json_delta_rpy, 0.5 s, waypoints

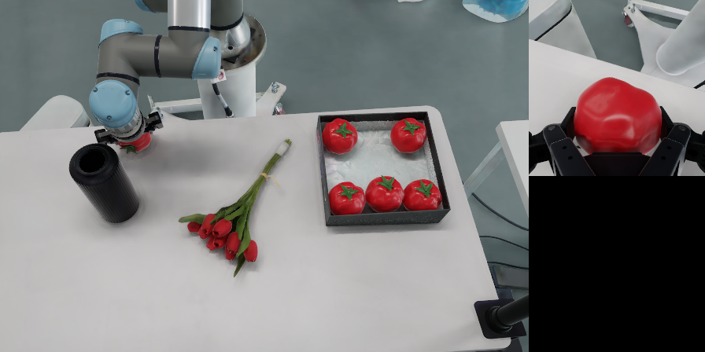R 400 -32 36, -29 -30 -91, -72 69 0, 80. Camera 834 496 973, -44 -19 -88, -41 91 1

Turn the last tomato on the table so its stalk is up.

{"arm": {"position": {"x": 0.4, "y": 0.2, "z": 11.6}, "rotation": {"roll": 0.1, "pitch": -0.2, "yaw": 0.0}, "grip": 0.45}}
